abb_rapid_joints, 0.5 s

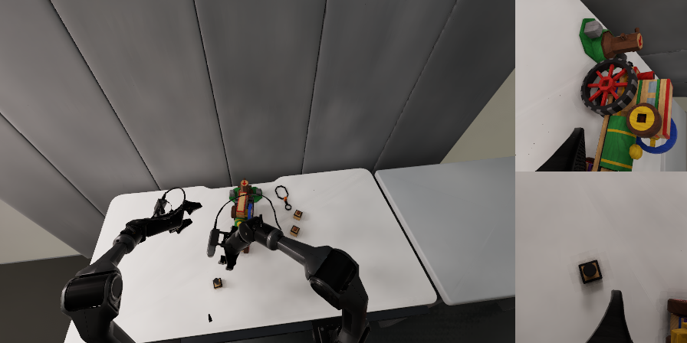R joints 43 107 -78 23 44 -53, 278 63 172, 8 51 -86, 99 -14 1, 53. L joints 3 99 -62 -80 42 34, 435 169 202, 55 -65 -53, 17 -54 83, 90. Camera -75 -47 1007, 65 -4 -76, -9 -100 -3
T_ROB_R: MoveAbsJ [42.9,107.1,-78.2,23.2,43.7,-53.2], vmax, fine, tool0;
T_ROB_R: g_MoveTo 52.9;
T_ROB_L: MoveAbsJ [3.2,98.8,-61.9,-79.9,42.1,33.9], vmax, fine, tool0;
T_ROB_L: g_MoveTo 90.3;

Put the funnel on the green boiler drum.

T_ROB_R: MoveAbsJ [46.0,121.2,-72.0,39.7,34.6,-86.8], vmax, fine, tool0;
T_ROB_R: g_MoveTo 53.7;
T_ROB_L: g_MoveTo 90.8;
